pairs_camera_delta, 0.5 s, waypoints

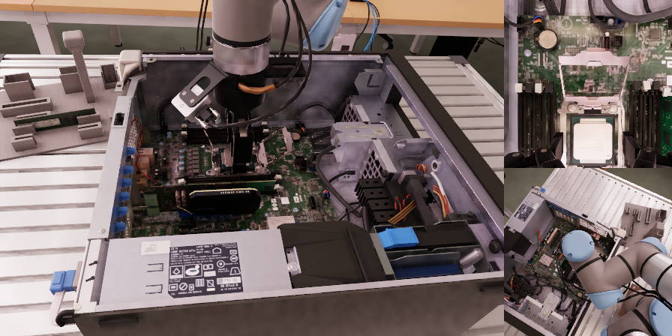R -26 -25 631, -6 69 72, 12 72 -68, 68. Camera 474, 7 -69 -72

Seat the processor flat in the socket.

position x=+15 y=-8 z=-3 grip=+1
